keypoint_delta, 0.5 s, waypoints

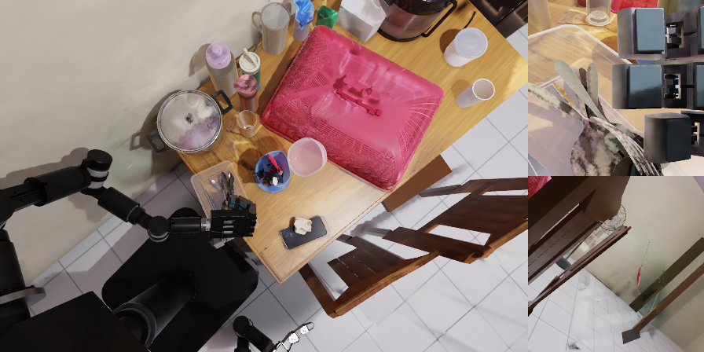R 182 1101 -403, 65 35 67, -71 -1 70, 114, tips -112 -40 144, -162 -174 130, -136 -195 131, -109 -214 123. L -114 1222 13, -21 77 60, 86 -15 49, 0, tips -112 75 122, -88 83 98, -54 88 105, -34 107 98. Camera 1286, 0 99 12, 100 0 0

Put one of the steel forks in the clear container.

Rt500500500i500500500m500500500r500500500 L502506500505502499504502500t500500500i500500500m500500500r500500500
